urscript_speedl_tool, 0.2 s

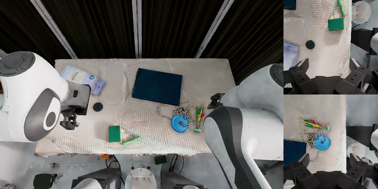R 266 562 129, 1 100 0, -4 0 -100, 85. L -238 572 158, 0 100 -2, -3 -2 -100, 85. Camera 879, 1 93 38, 100 -1 0

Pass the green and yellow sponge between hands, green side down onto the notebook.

speedl(in_tool([0.000, 0.000, 0.000, 0.00, 0.00, 0.00]), a=5) # right
rq_move(0) # right
speedl(in_tool([0.019, 0.003, 0.043, -0.01, 0.01, -0.32]), a=5) # left
rq_move(0) # left
